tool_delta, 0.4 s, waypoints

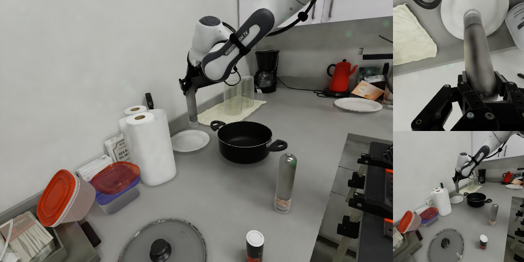R -58 265 894, -30 82 49, -86 -1 -51, 46. Camera 549, -5 46 88, 99 11 0

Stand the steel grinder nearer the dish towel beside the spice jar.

R637523362511499516459
